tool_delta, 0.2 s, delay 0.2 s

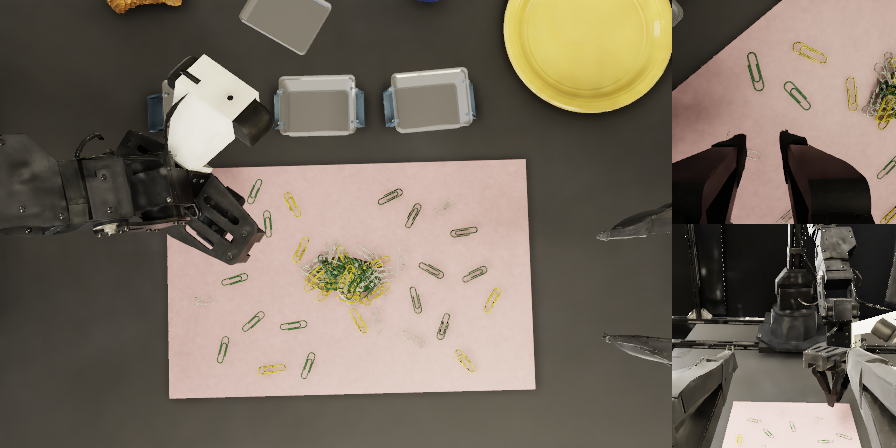R 179 539 -4, -100 -8 -2, -2 -2 100, 62. L -121 791 73, 28 96 6, 78 -19 -59, 18. Camera 862, -2 100 7, 100 2 0

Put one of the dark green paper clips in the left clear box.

R500500500500500500500 L511500516510491489499
